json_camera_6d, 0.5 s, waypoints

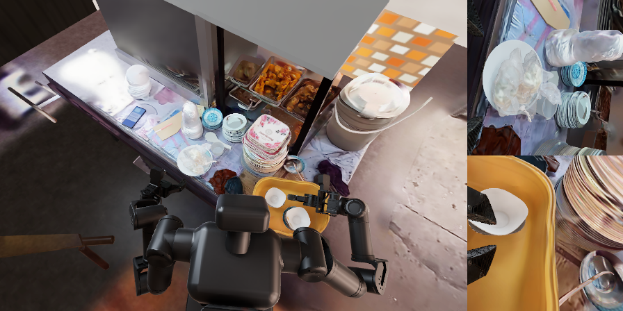R 290 212 1257, -52 2 85, 84 22 50, 29. L -280 91 1235, 31 -38 87, 93 33 -18, 95. Camera 1275, 2 -48 -88
{"right": {"position": [0.290, 0.212, 1.257], "rotation": [0.177, -0.975, 0.134, 0.836, 0.220, 0.502], "gripper": 0.029}, "left": {"position": [-0.280, 0.091, 1.235], "rotation": [0.216, -0.863, -0.457, 0.927, 0.329, -0.182], "gripper": 0.095}}

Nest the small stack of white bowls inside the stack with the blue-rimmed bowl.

{"right": {"position": [0.269, 0.216, 1.288], "rotation": [0.181, -0.974, 0.133, 0.842, 0.223, 0.492], "gripper": 0.028}, "left": {"position": [-0.280, 0.091, 1.235], "rotation": [0.216, -0.863, -0.457, 0.927, 0.329, -0.182], "gripper": 0.095}}
